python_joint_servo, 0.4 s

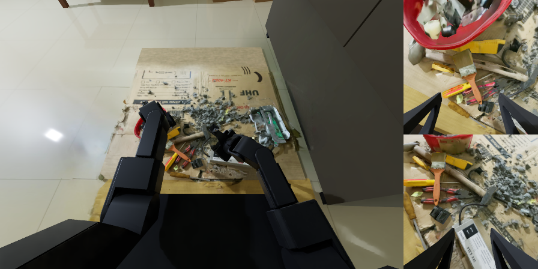R joints -4 2 14 -87 9 37 41, 510 -27 177, 51 45 -74, 78 -61 17, 48. L joints 21 1 -4 71 4 39 -80, 574 209 168, 16 3 -99, 57 -82 7, 77. Torso joints 328. Base. Camera 220 26 745, 50 1 -86, 0 -100 -1
right.servo_j([-0.064, 0.031, 0.252, -1.520, 0.162, 0.647, 0.720])
right.gripper.move(0.048)
left.servo_j([0.362, 0.023, -0.072, 1.233, 0.069, 0.682, -1.402])
left.gripper.move(0.077)
torso.move(0.328)
base.move(0.000, 0.000, 0.000)

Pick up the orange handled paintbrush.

left.servo_j([0.380, 0.002, -0.129, 1.186, 0.253, 0.788, -1.285])
